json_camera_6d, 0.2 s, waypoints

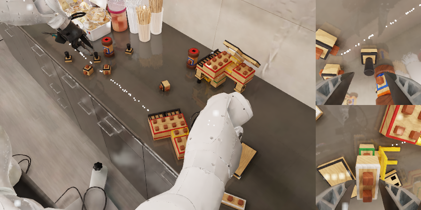R 197 125 806, 17 40 90, -48 -77 43, 31. L -306 -251 1159, 50 49 71, -13 -77 62, 45. Camera 807, 0 -63 -78
{"right": {"position": [0.197, 0.125, 0.806], "rotation": [-0.864, 0.500, -0.061, -0.476, -0.770, 0.426], "gripper": 0.031}, "left": {"position": [-0.306, -0.251, 1.159], "rotation": [-0.857, 0.406, 0.316, -0.134, -0.770, 0.624], "gripper": 0.045}}

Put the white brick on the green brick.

{"right": {"position": [0.198, 0.132, 0.812], "rotation": [-0.864, 0.499, -0.061, -0.474, -0.769, 0.428], "gripper": 0.000}, "left": {"position": [-0.306, -0.251, 1.159], "rotation": [-0.857, 0.406, 0.317, -0.134, -0.770, 0.624], "gripper": 0.044}}
